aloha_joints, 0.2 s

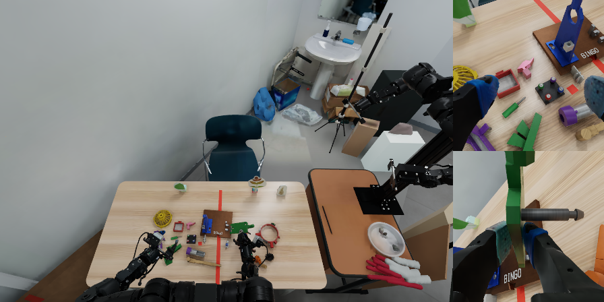R joints -13 -3 5 77 45 18 1, 324 -140 103, 96 12 -25, -11 -66 -75, 8. L joints 36 -81 12 105 -58 -4 -18, 272 207 195, 76 -47 -44, -53 -85 0, 74. Camera -68 -62 1273, 62 0 -78, -1 -100 -1
[0.621, -1.416, 0.215, 1.838, -1.009, -0.074, -0.317, 0.80, -0.222, -0.047, 0.083, 1.338, 0.780, 0.311, 0.019, 0.09]

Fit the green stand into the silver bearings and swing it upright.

[0.621, -1.416, 0.215, 1.838, -1.009, -0.074, -0.317, 0.81, -0.138, -0.015, -0.010, 1.156, 0.719, 0.339, 0.228, 0.00]
